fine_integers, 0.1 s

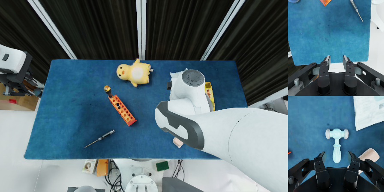R 441 -138 94, 0 0 -100, 10 -100 0, 55. L 423 438 309, -1 0 -100, -100 0 1, 32. Camera 197 5 833, 39 1 -92, 6 -100 2
44121,-13750,9401,31354,1557,-17,5523,42268,43754,30865,22231,-22122,-49,3175

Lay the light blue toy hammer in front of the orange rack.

44105,-13747,8924,31355,1561,-1,5500,42178,43708,30911,22216,-22121,-65,3148
